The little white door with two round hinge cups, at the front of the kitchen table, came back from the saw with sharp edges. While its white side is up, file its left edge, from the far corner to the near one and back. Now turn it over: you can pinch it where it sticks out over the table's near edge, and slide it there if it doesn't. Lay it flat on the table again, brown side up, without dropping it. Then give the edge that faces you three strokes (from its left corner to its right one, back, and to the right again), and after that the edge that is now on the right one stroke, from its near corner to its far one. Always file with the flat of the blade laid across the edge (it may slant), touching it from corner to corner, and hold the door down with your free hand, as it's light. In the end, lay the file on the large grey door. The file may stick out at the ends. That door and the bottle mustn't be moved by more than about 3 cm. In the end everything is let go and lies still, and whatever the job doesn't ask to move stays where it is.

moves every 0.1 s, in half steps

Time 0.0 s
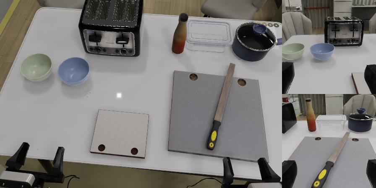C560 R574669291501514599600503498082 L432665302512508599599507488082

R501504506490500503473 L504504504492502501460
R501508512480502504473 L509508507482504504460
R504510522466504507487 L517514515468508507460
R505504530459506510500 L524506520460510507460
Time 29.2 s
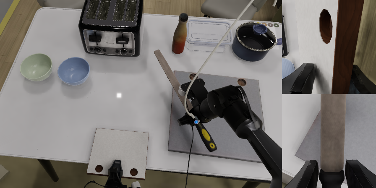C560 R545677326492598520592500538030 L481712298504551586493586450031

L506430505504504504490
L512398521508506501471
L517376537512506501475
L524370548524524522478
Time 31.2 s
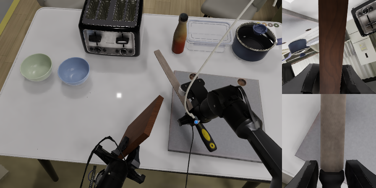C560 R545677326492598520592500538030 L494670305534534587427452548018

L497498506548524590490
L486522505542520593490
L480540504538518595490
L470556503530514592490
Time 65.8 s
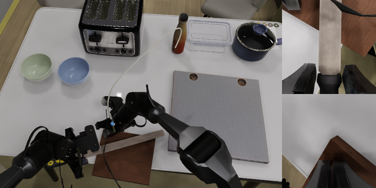C560 R471709325449584482580554528000 L454698305511598514527511404028

R511554467485498491500 L502488524514502499490
R511554467485498491500 L502490518510502499490
R511554467485498491500 L501492510508502499490
R511554467485498491500 L501494506
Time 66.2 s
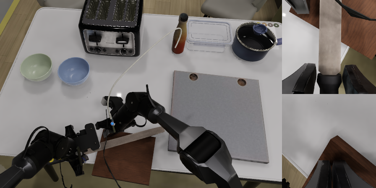C560 R471709325449584482580554528000 L454697307511598519526515405028

R511554467485498491500 L500496502
R511554467485498491500
R511554467485498491500
R511554467485498491500
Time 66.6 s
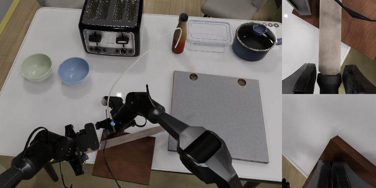C560 R471709325449584482580554528000 L454696307512597520526516405028

R511554467485498491500
R519516460483498491500 L504478498501500492490
R524480454483498491500 L506454497503502484490
R562442469485508489500 L537460487494510480490
R598406492489518487500 L568478476486518481490
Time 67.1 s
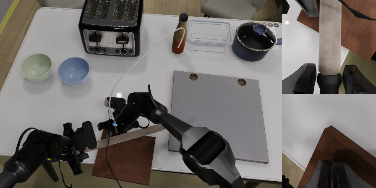C560 R476706323452586482583551523000 L457691307519596520524516404028

R619388504495526488500 L584494479485518483490
R627392503497530490500 L587504485483514485490
R629416483497528488500 L588508496483508487490
R628436469495528488500 L589508506485504487490
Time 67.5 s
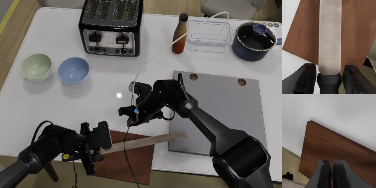C560 R496688327454589494588546510000 L470691305526596511516507402028

R629450457497528486500 L596506516487498487490
R630460451497530486500 L601504526491496487490
R632472445497530486500 L611500531493492487490
R632482445499530486500 L619496534493492487490
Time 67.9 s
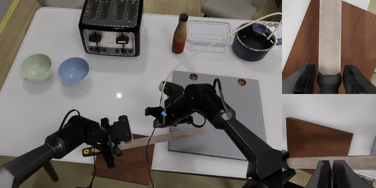C560 R518679321460592503592540496000 L486694310530595507516503401028

R629496441499530484500 L632490539493490487490
R629504439496530482500 L640484542495488484490
R623514439496528482500 L642478542497484484490
R619522442494526482500 L638474540497484486490
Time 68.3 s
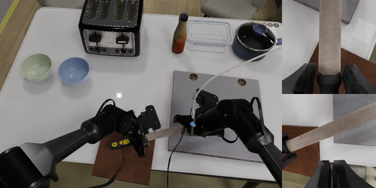C560 R536676313468594512593534483000 L505695316533594506521499402028

R612528444492524483500 L636466547501482486490
R608530447492524483500 L635456551503480484490
R602532447490522481500 L629446553506478481490
R596534448490522481500 L623436554510476481490
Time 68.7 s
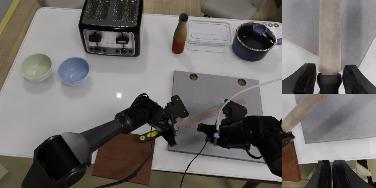C560 R556676305480596520592526469000 L530696326536592511532498405028

R588530448490520481500 L614440546511476483490
R582526449492518483500 L610444539511478485490
R567522456495514484500 L590452522509482487490
R555522461493510487500 L575454510509488489490
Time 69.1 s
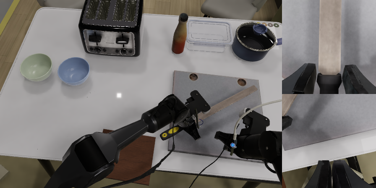C560 R568676300490596526590520460000 L547700331536592517543500410028

R536520473493504491500 L548458500507492491490
R522518480494502495500 L532458497505496492490
R513520485490500497500 L518446502507498489490
R507524487488500497500 L511430509509498487490
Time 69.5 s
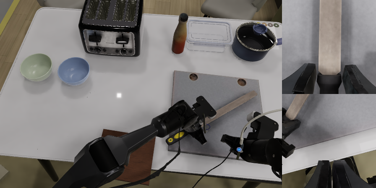C560 R572674298493595529589519459000 L551706329532593516545500411028

R505528490486498497500 L511418511511498487490
R505528490486498497500 L511414511511500485490
R503528490486498499500 L511414511511500485490
R503528490486498499500 L511416509511500485490
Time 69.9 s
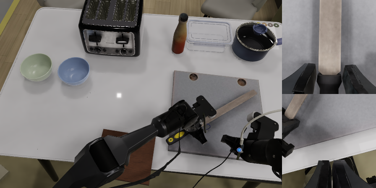C560 R572675298493595529589519459000 L551705330533593517545500411028

R503526490486498499500 L509436509509500489490
R503520492490500499500 L507462507505500492490
R502512496494500499500 L504506504502500498490
R500506498 L502540502498500504490
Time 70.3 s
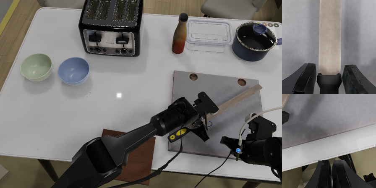C560 R572677297494597525590516459000 L552700331536592519545501411028

L500556504
L500564502497500506490
L502548502
L502530502
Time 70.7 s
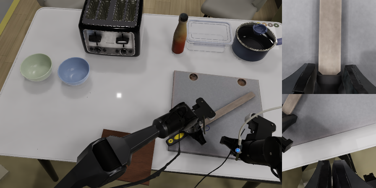C560 R572677297494597524590516459000 L551710330532593516545500411028

L504508504
L504502504
hold
hold
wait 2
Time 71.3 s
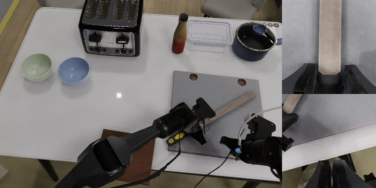C560 R572677297494597524590516459000 L552710331532593517545500411028

L500502502500500500528
L500502500500500500528
L498502500500500502523
L496506498498500504505
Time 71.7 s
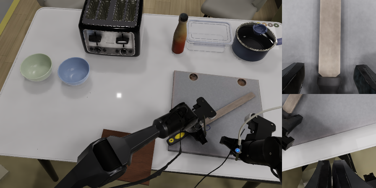C560 R572677297494597524590516459000 L553710331534592518545501411055

L494506497
L494508495
L494512495
L481516488493500511500
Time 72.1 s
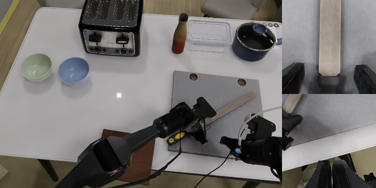C560 R572677297494597524590516459000 L552710331533593517545501411055

L468520481490500519500
L471488486491500515500
L477458492495498508500
L465422509500494498500
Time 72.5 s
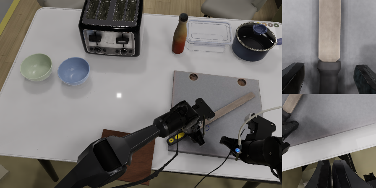C560 R572677297494597524590516459000 L548708329526596514545500411055

L450392522507490489500
L428372524511486485500
L412368526511484483500
L421388517511486485500
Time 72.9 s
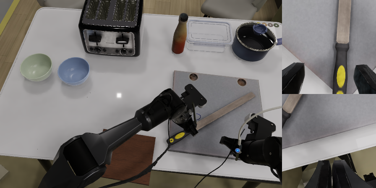C560 R572677297494597524590516459000 L538686332532592521551501414055

L437408509509490487500
L462452507505494492500
L484488503
L496510504
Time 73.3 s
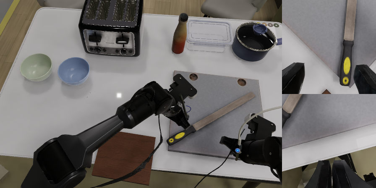C560 R572677297494597524590516459000 L532675333536590525554502416055

L498516504
L501514506
L500510504
L500508504
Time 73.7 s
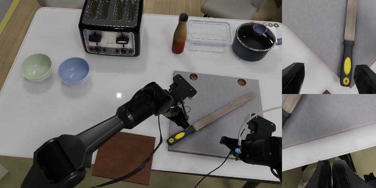C560 R572677297494597524590516459000 L532676333536590525554502416055

L500508502
L500506500
L502506500
L502502500
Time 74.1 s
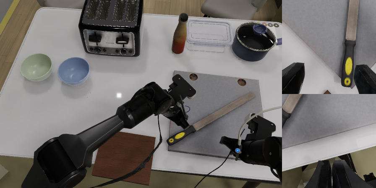C560 R572677297494597524590516459000 L531677333536590525554502416055

hold
hold
hold
hold
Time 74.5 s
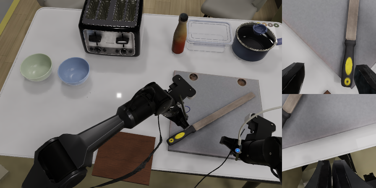C560 R572677297494597524590516459000 L531677333536590525554502416055

hold
hold
hold
hold
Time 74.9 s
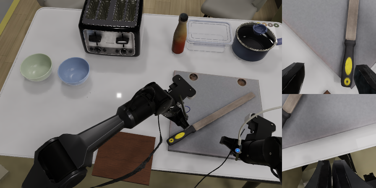C560 R572677297494597524590516459000 L531677333536590525554502416055

hold
hold
hold
hold
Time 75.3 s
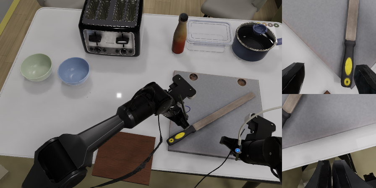C560 R572677297494597524590516459000 L531677333536590525554502416055

done
